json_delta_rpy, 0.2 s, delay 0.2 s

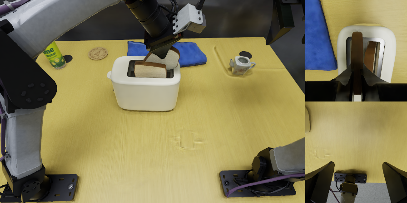R 275 -347 316, 44 3 -90, 4 -100 -2, 87. L 332 -51 226, 14 -52 -84, -98 5 -19, 7. Camera -81 -9 557, 58 -1 -82, -2 -100 0

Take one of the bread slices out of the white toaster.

{"left": {"position": {"x": -1.6, "y": 3.4, "z": 4.2}, "rotation": {"roll": -0.7, "pitch": -0.1, "yaw": -0.3}, "grip": 0.04}}
